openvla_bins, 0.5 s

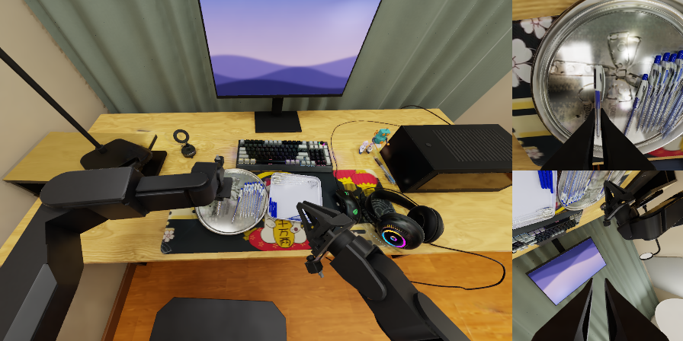R 106 81 405, -57 -58 58, -74 6 -67, 17. L -123 92 624, 2 50 87, 100 5 -5, 8. Base. Camera 594, 0 -58 -81

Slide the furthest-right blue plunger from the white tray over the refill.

128 128 128 128 128 128 46 124 131 142 113 121 125 0 128 128 128
